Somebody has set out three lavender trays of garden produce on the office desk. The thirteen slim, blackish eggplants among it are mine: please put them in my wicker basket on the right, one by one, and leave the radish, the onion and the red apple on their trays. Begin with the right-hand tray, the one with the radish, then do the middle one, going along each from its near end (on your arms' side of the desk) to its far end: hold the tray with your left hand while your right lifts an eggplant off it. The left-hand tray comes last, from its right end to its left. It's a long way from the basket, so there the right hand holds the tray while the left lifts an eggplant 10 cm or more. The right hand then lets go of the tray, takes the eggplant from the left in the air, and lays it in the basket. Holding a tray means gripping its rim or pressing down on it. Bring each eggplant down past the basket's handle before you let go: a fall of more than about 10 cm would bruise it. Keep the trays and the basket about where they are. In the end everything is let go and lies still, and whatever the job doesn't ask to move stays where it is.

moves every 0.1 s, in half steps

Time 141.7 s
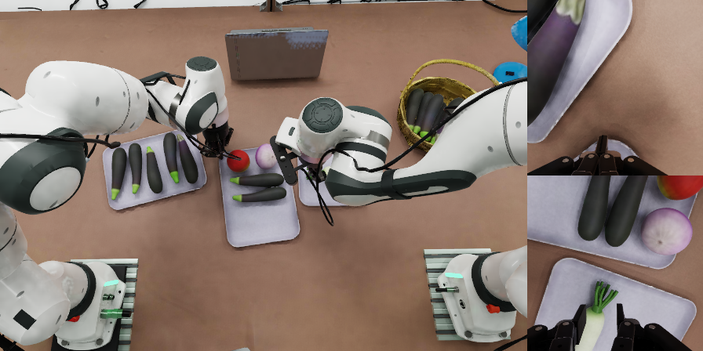C571 R527726336505599510464492593036e613592288 L463751354499597476559520579000e411606300

R425520481504516502500 L500512500
R423522479504516502500 L500512500
R419524479504518500500 L500512500
R409526473506520502500 L500512500
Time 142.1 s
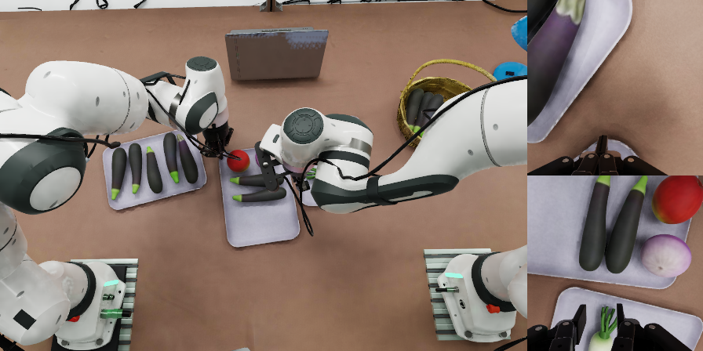C571 R517728331503599510472492596036e608595291 L463751354499597476559520579000e411606300

R425524481506516500500 L500512500
R421526479506516500500 L500512500
R419528481506518500500 L500512500
R413528479506520502500 L500512500
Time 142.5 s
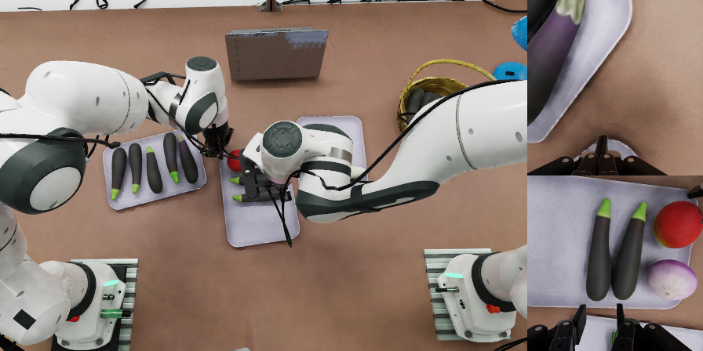C571 R506729325502600509481491598036e602599293 L463751354499597476559520579000e411606300

R427526485506516502500 L500512500
R432524491506514500500 L500512500
R438520500506514500500 L500512500
R442516502508512500500 L500512500
